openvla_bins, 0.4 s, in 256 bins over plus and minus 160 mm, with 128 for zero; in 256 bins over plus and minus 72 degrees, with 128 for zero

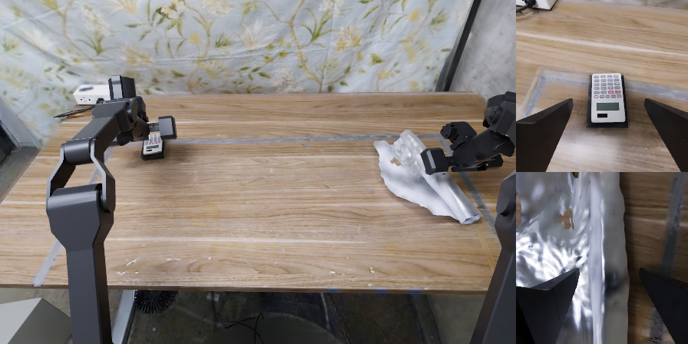R 480 -5 794, -10 36 93, 99 -9 14, 72. L -319 -103 876, -9 5 99, 99 -13 9, 86. Camera 635, -3 -68 -73

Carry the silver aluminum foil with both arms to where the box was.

128 131 132 128 128 128 212 128 128 128 128 128 128 255
